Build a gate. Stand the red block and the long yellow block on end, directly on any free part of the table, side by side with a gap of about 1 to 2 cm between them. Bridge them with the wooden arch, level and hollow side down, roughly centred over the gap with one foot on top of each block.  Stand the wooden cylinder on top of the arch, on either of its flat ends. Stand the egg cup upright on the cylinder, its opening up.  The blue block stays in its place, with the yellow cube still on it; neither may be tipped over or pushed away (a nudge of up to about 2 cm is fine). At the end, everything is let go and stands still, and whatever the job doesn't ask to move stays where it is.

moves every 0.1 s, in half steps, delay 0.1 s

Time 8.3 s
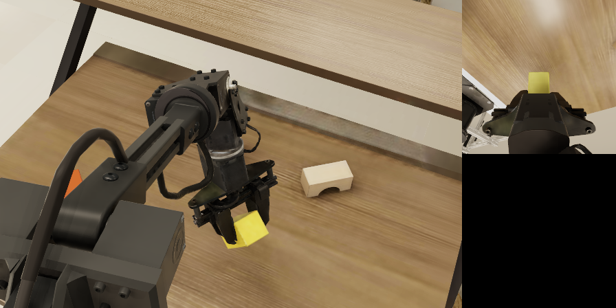C549 R503626330520592467417498444030

R468514450455496464490
R474530457457496467490
R477542466458498469490
R487546480468498475490
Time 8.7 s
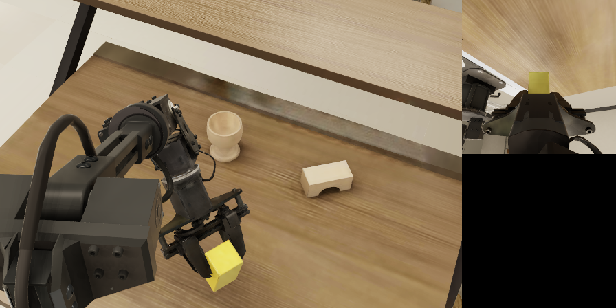C549 R498629321537573443416501446030

R493546491473496481490
R499534496484498487490
R500524500493498493490
R504510503
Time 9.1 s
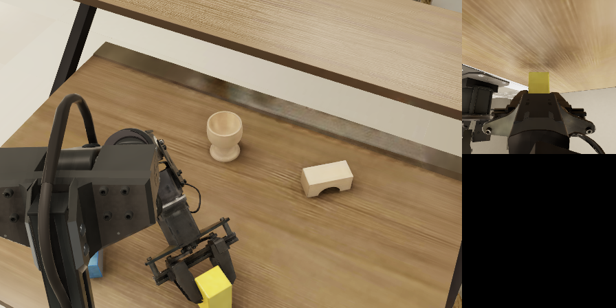C549 R496637318543560433416500446030

R504500503
R504498503
R504498503
R504498503
R503498505
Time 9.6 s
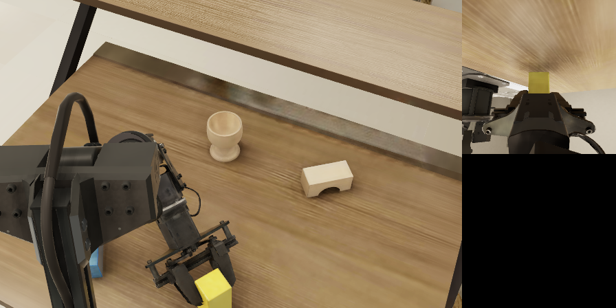C549 R496638318544559432416500446030

hold
hold
hold
R500504500
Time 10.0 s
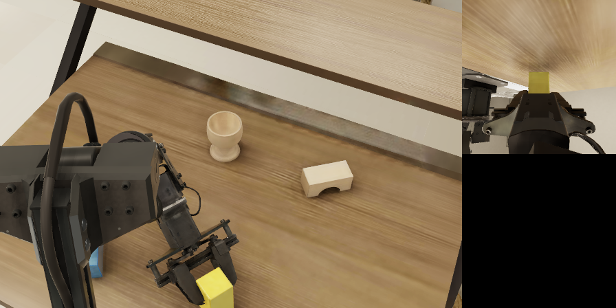C549 R496638318545559433416501445030

R500510500
R500514500
R500514498
R498512498
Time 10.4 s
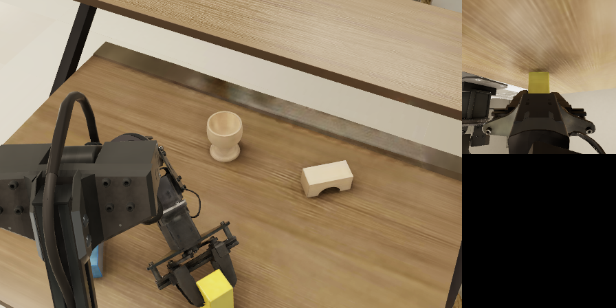C549 R496640318545559433416502445030

R500510498
R500508498
R500506498
R500504498500500500522
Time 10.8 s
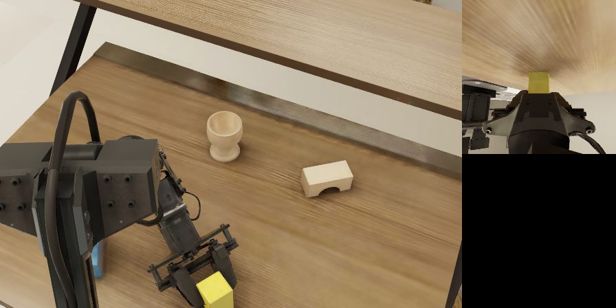C549 R496641318545559433417502445030

R500504498500500500522
R500502498498500500516
hold
hold
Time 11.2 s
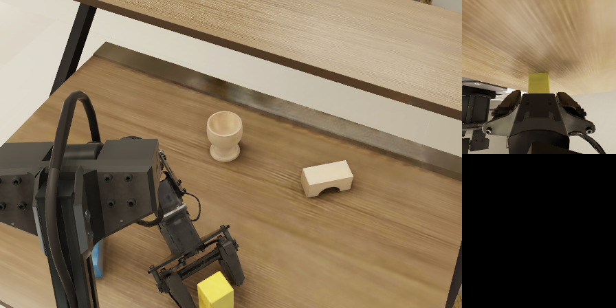C549 R496641318545559433417502445050

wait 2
R498490498
R500480500
R500454500
R500430500
R492408509517500509500
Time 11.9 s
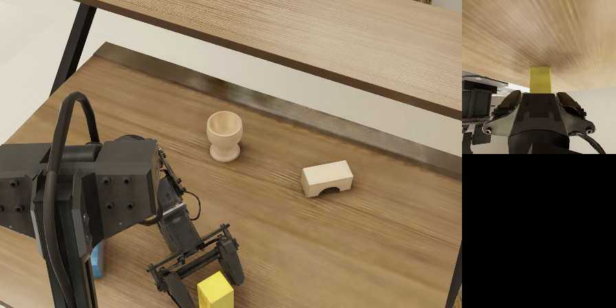C549 R496637317546556431416501446050

R486398514532502515500
R468406523549506524500
R453420527558508532500
R446434532560506532500
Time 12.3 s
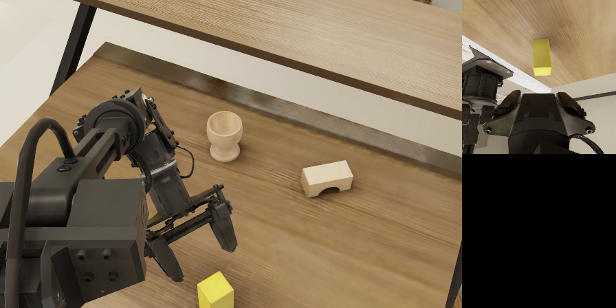C549 R493621319538572442415503448050

R444442533562504532500
R440450535562504532500
R438454534562506532500
R435458536562506532500
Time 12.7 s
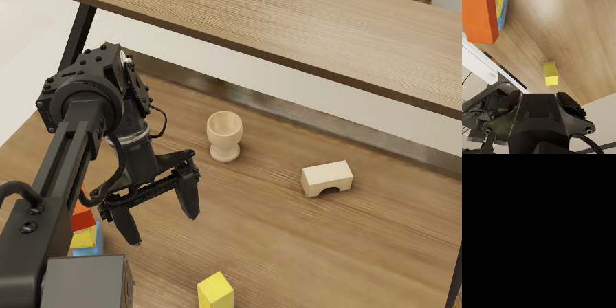C549 R482613325519594473412504453050

R434462534560506532500
R430468533558504532500
R426476531558504532500
R424494530552504531500
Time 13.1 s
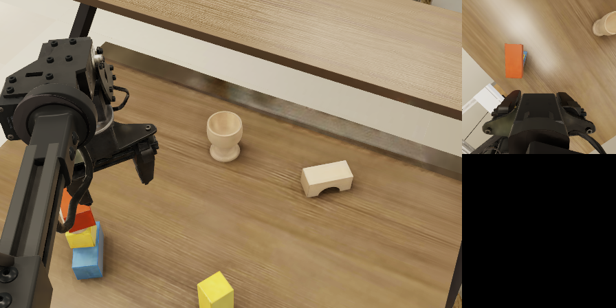C549 R470608334499599513409504459050

R423504528548502528500
R445526513533500520500
R467540501520498513500
R486534498507500509500
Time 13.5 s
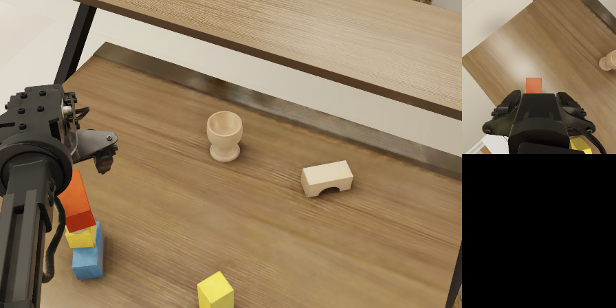C549 R458613339485589542408502462050

R494522497
R498510500
hold
hold
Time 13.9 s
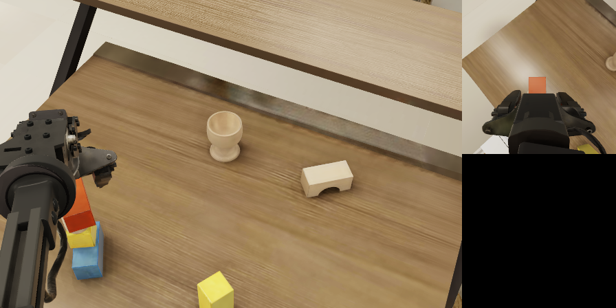C549 R458616339483589543407500463050

hold
hold
hold
hold
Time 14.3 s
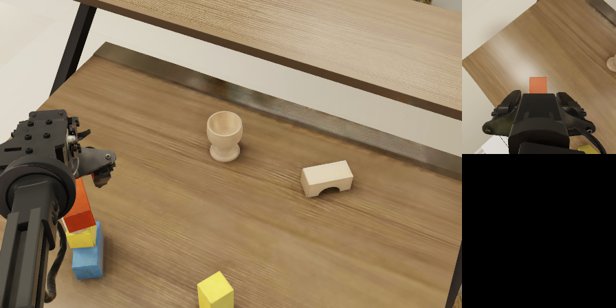C549 R458616339482588543407500462050

hold
R498510498
R499520496
R499530496
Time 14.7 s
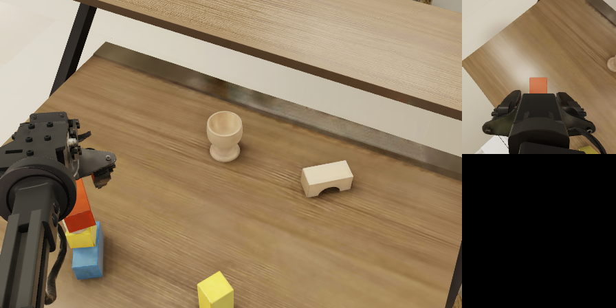C549 R458617339482588544407500463050

R500534498
R500530500
R500526498
R500516500
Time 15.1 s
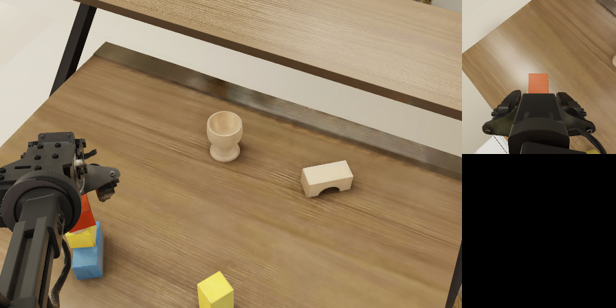C549 R458623339482588544407500462050

R500512500
R500506500500500500469
R500504498500500500469
R500500500500500500480
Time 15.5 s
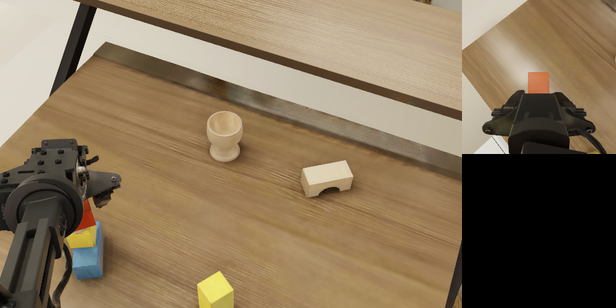C549 R458624339482588544407500462034

R498500500500500500490
R498500500500500500490
R500500500500500500490
R500484500
R500468500
R504450499489498492490
R511440498478496486490
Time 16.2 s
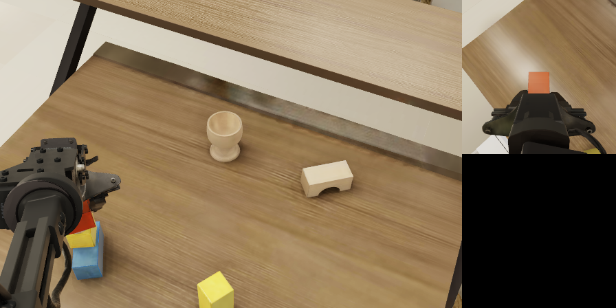C549 R458623337483590539408499462029

R524434502471496481490
R535442498465496476490
R547456496460496473490
R556472493454496472490
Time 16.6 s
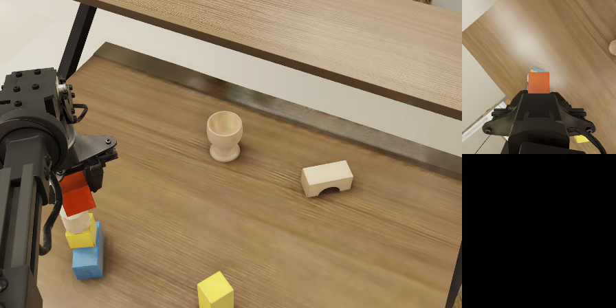C549 R462611334495599512410501457029

R560484493452496472490
R562492492452498470490
R560500491452496470490
R558506491452496470490
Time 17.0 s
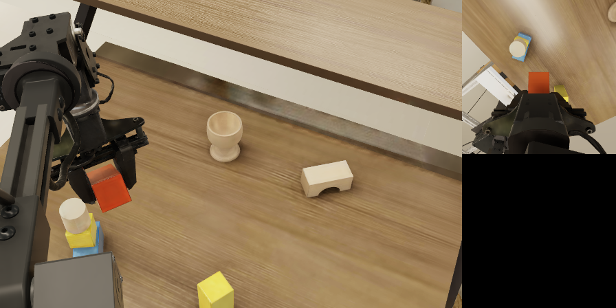C549 R472608332513598482412503453029

R556514491450496470490
R554520491448496471490
R552530492450496472490
R550536492450496470490
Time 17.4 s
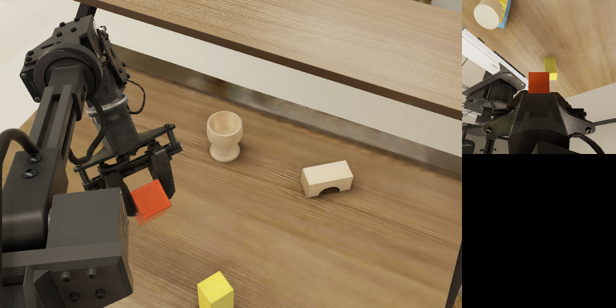C549 R482612329532582452415503448029

R542548493448496471490
R534560493448496471490
R521578495461496479490
R511590498476498486490
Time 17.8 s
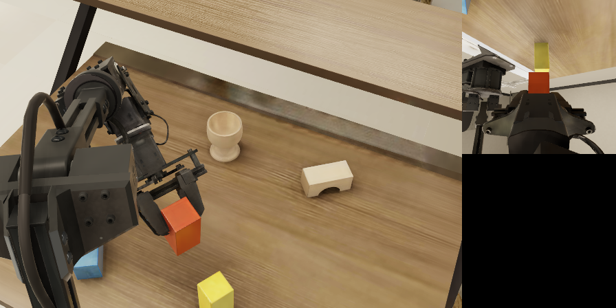C549 R488621328546556431417501445029

R506582499487500490490
R504570499493498495490
R504546499
R504528499
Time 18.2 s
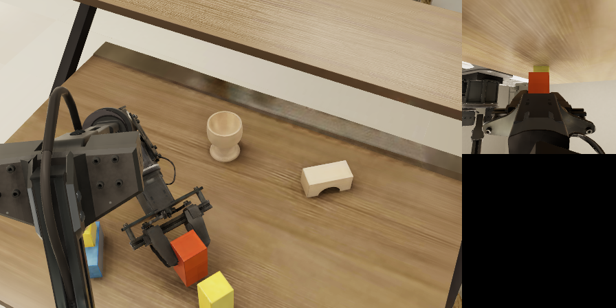C549 R489636327548549427417499444029

R504512501
R502504500
hold
hold
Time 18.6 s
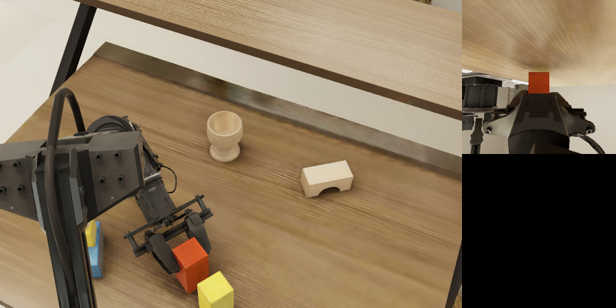C549 R489638327549548427417498444029

hold
hold
hold
R506502501
R510504500
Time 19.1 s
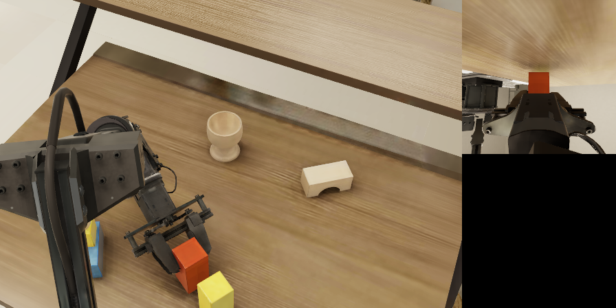C549 R489638327549548427417499444029

R510508500
R508510499
R506510499
R506510499
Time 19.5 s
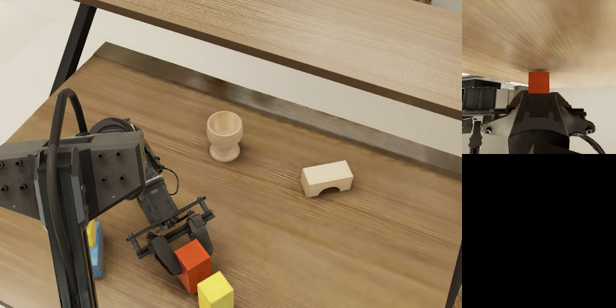C549 R490640327549548427417499444029

R504506499
R504504499
R504502499500502498522
R504500501500500498522
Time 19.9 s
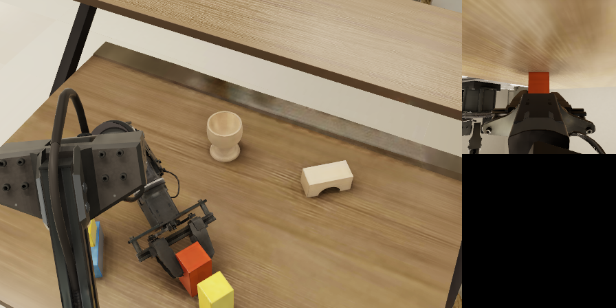C549 R490641327549548427417499444032

R504500499500500500516
hold
hold
hold
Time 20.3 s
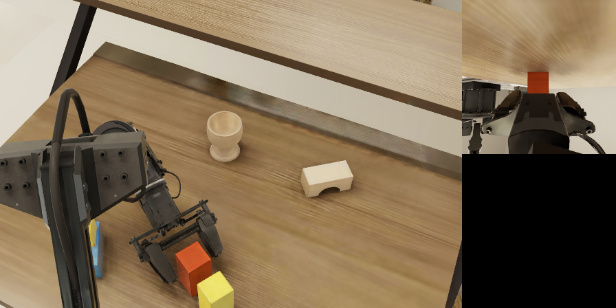C549 R491641327549548427417500444050

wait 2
R500490500
R500480502
R500454500
R500432500
R508406511507492509500
R519396521511482518500
